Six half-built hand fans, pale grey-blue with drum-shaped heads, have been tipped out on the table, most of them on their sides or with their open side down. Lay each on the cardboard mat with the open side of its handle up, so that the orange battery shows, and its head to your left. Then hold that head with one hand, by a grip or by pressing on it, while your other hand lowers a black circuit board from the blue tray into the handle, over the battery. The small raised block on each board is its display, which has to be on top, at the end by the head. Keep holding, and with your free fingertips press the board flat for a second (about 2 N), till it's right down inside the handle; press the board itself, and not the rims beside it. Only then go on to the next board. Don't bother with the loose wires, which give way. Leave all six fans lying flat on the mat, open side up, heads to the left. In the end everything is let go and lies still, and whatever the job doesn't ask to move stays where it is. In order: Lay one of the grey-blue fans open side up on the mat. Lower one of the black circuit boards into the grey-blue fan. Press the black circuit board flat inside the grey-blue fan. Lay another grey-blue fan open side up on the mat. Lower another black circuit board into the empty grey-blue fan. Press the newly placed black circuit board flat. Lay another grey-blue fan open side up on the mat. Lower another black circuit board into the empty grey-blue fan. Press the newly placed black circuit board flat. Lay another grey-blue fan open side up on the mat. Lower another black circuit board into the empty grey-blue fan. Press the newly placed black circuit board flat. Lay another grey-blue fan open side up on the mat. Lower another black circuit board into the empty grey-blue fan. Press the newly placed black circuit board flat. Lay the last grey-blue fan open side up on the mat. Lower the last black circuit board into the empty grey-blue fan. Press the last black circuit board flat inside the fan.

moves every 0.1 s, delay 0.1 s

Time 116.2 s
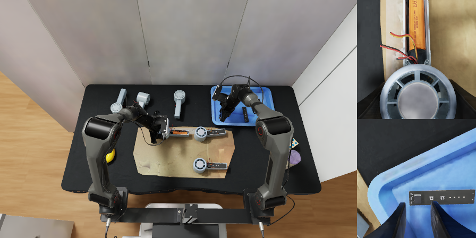C563 R554743383486599507542499591023 L482746358550587498495501400059

L503505500
L503504500
L502504500
L501503500
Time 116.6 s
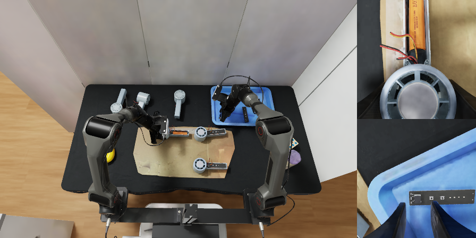C563 R554743383486599507542499591023 L482747358550586499495501400059

L501503500
L501503500
L501503500
L501503500
L501503500
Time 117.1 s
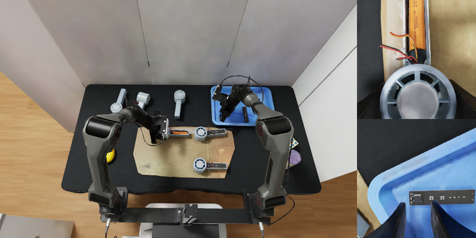C563 R554743383486599507542499591023 L482747359551586499496501400059

L500503500
L500503499
L500502499
L501502499
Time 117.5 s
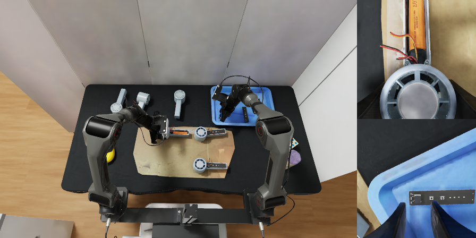C563 R554743383486599507542499591023 L482747359551586499496501400059

L501502499
L500502499
L500502499
L501502499
L501502499
L501502499
L501502499
L501502499
R500507501 L501502499
R499512501500500501500 L501502499
R499515500 L501502499
R499514502 L501502499
R499511504 L501502499
R499509504 L501502499
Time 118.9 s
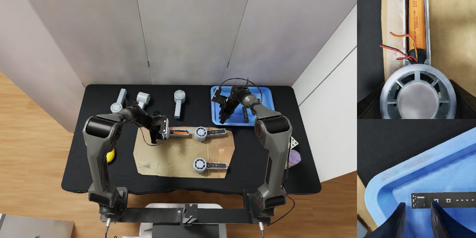C563 R554747382487599505542501591023 L482747359551586499496501400059

R499509504 L501502499
R499509504 L501502499
R499506504 L501502499
R499505503 L501502498
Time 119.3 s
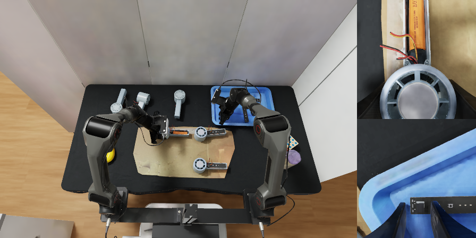C563 R554750382486599505542501591023 L482747359551586499496501400059

R499504503 L501502499
R499503503 L501502499
R499502503 L501502499
R499501503 L501502499
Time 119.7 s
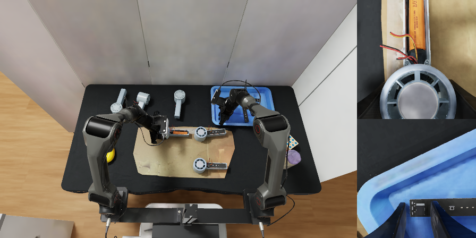C563 R554751382486599505542501591023 L482747359551586499496501400059

R499501503 L501502499
R500500502 L501502499
L501502499
L501502499
